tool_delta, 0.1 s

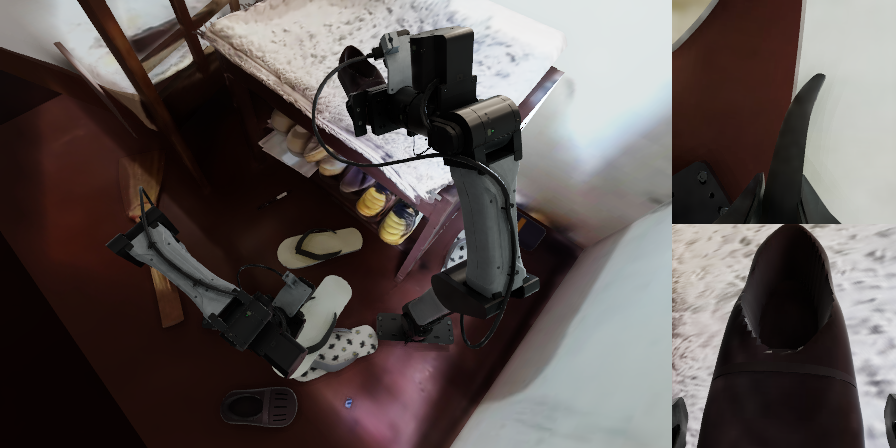R 76 377 452, -37 50 78, 91 1 42, 97. L -81 737 156, 32 88 37, 83 -6 -56, 15. Camera 871, 2 88 47, 100 -2 0

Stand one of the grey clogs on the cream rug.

R502501495500501499501 L508507495499508501485
